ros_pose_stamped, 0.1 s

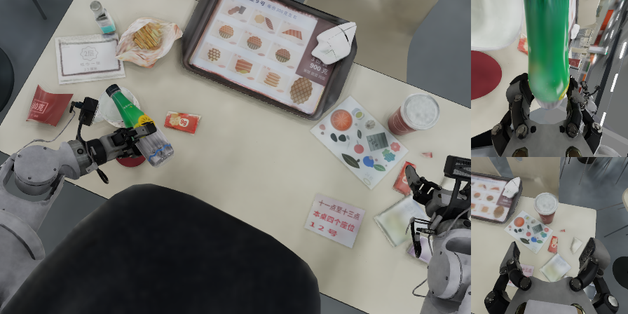R 461 -349 205, 80 20 -57, 25 -97 1, 120. L 281 251 117, 70 -50 -51, 41 -30 86, 67. Camera 186 -19 1031, 15 7 -99, 43 -90 0
right_pose: {position: {x: 0.4609, y: -0.3488, z: 0.2046}, orientation: {x: -0.879, y: -0.116, z: -0.460, w: 0.054}}
right_gripper: {position: 0.1202}
left_pose: {position: {x: 0.2807, y: 0.2512, z: 0.1169}, orientation: {x: 0.773, y: 0.395, z: 0.229, w: 0.441}}
left_gripper: {position: 0.0668}

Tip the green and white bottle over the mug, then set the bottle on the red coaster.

left_pose: {position: {x: 0.2777, y: 0.2529, z: 0.1188}, orientation: {x: 0.809, y: 0.308, z: 0.289, w: 0.409}}
left_gripper: {position: 0.0269}
